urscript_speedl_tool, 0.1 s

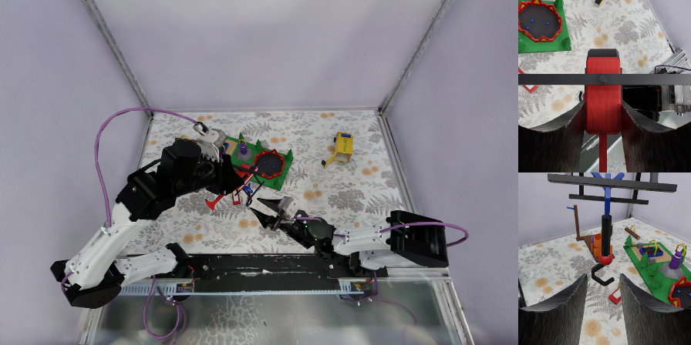R -19 740 320, -80 -20 56, 58 -3 82, 37. L -72 606 339, 67 49 56, 74 -42 -52, 34. Camera 965, -2 86 51, 100 2 0

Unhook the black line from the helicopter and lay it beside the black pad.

speedl(in_tool([-0.003, 0.003, 0.027, 0.00, 0.03, 0.00]), a=5) # right
rq_move(151) # right
speedl(in_tool([0.000, 0.000, 0.000, 0.00, 0.00, 0.00]), a=5) # left
rq_move(255) # left
